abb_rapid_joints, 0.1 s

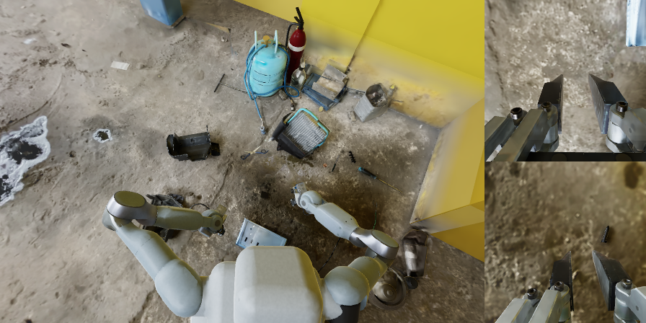R joints -28 47 -42 78 79 -41 23, 459 -224 62, 25 9 -96, 31 -95 -1, 21. L joints -21 -42 106 -117 -123 23 -44, 258 197 173, 0 1 -100, -44 -90 -1, 23. Camera 53 53 1548, 40 2 -92, 2 -100 -1
T_ROB_R: MoveAbsJ [-28.3,47.1,-42.0,78.3,79.3,-40.7,23.0], vmax, fine, tool0;
T_ROB_R: g_MoveTo 21.2;
T_ROB_L: MoveAbsJ [-20.6,-41.8,106.4,-116.7,-123.2,22.7,-44.3], vmax, fine, tool0;
T_ROB_L: g_MoveTo 22.8;

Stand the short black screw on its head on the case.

T_ROB_R: MoveAbsJ [-21.2,49.7,-48.8,72.0,88.2,-41.6,25.5], vmax, fine, tool0;
T_ROB_R: g_MoveTo 21.8;
